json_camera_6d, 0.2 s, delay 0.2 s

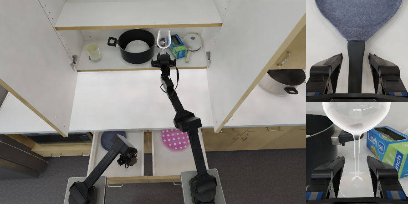R 64 -311 1111, 0 -83 56, 100 -1 -2, 39. L -214 386 1287, -42 2 91, 76 -54 36, 46. Camera 1179, -1 -54 -84
{"right": {"position": [0.064, -0.311, 1.111], "rotation": [-0.020, -0.557, -0.830, 1.000, -0.013, -0.016], "gripper": 0.039}, "left": {"position": [-0.214, 0.386, 1.287], "rotation": [-0.498, -0.842, -0.207, 0.761, -0.539, 0.360], "gripper": 0.046}}

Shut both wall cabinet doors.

{"right": {"position": [0.064, -0.310, 1.105], "rotation": [-0.017, -0.550, -0.835, 1.000, -0.011, -0.013], "gripper": 0.040}, "left": {"position": [-0.215, 0.366, 1.253], "rotation": [-0.493, -0.846, -0.206, 0.766, -0.533, 0.360], "gripper": 0.046}}
